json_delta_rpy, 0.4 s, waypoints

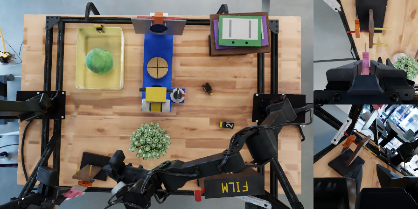R -229 175 138, 0 92 -40, 81 23 53, 24. L -271 277 219, -9 -39 -92, 99 -17 -2, 12. Camera -14 -5 737, 3 2 -100, 2 -100 -2

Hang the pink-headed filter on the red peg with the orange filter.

{"right": {"position": {"x": 0.0, "y": 0.0, "z": 0.1}, "rotation": {"roll": 0.1, "pitch": 0.0, "yaw": 0.0}, "grip": 0.31}, "left": {"position": {"x": -33.4, "y": 4.0, "z": -13.7}, "rotation": {"roll": 2.2, "pitch": 0.7, "yaw": 0.6}, "grip": 0.00}}
